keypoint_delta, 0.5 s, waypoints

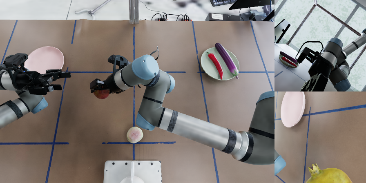R -164 640 238, -66 75 -2, 75 66 9, 74. L -264 522 237, 100 0 0, 0 -57 -82, 87. Camera 799, 1 94 35, 100 -1 0

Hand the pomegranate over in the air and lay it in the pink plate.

R537466500487340514352324498 L500501501500495496501501503
